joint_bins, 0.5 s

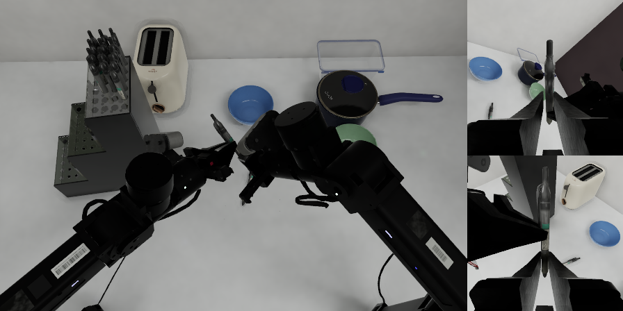R joints 42 88 107 -61 -9 -6, 290 -15 305, 40 61 -68, 80 -60 -7, 10. L joints -43 70 66 -8 2 -43, 303 14 326, 69 -69 -23, -39 -62 68, 13. Camera 0 0 902, 44 1 -90, 0 -100 -1

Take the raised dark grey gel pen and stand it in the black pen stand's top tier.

128 128 128 128 128 128 65 129 128 128 128 129 129 0
